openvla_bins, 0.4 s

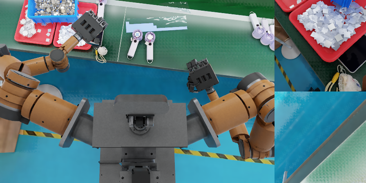R 341 -139 1409, 1 -27 96, -11 96 27, 37, tips -97 -78 145, -95 -113 149, -71 -131 147, -37 -90 43, -19 -109 35. L -235 -341 1358, -9 16 98, 8 -98 17, 63, tips -95 71 152, -112 136 153, -88 155 151, -37 90 42, -19 109 35. Camera 1358, 1 -23 -97

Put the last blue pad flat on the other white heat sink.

129 128 142 131 129 128 62 128 128 128 128 128 127 128 128 128 128 128 128 128 128 128 128 128 128 128 128 128 105 128 128 128 128 128 128 128 128 128 128 128 128 128 128 128
